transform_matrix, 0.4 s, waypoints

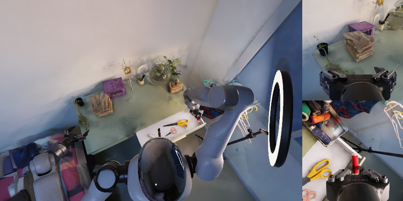R 320 -352 139, -20 -37 -91, -47 -78 42, 17. L 302 469 232, 77 -30 -56, -36 -93 1, 102. Camera -16 23 1170, 45 -3 -89, -9 -100 -1
right matrix: 0.859 -0.470 -0.201 0.320 -0.511 -0.776 -0.370 -0.352 0.018 0.421 -0.907 0.139; gripper: 0.017
left matrix: 0.527 -0.355 0.772 0.302 -0.190 -0.935 -0.300 0.469 0.828 0.012 -0.560 0.232; gripper: 0.102

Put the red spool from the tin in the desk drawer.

right matrix: 0.859 -0.466 -0.211 0.313 -0.511 -0.777 -0.366 -0.352 0.007 0.423 -0.906 0.030; gripper: 0.000
